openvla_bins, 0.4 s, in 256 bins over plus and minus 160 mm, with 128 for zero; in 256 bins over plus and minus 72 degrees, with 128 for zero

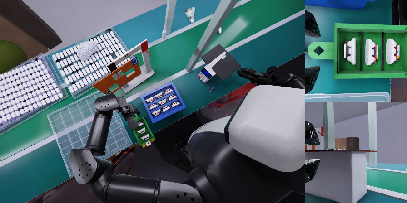R 613 -220 847, -88 -46 12, 2 22 98, 25. L -132 107 854, 9 36 93, -88 46 -9, 52. Camera 927, 0 -19 -98

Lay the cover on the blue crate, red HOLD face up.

115 121 130 128 128 128 70 128 128 128 128 128 128 149
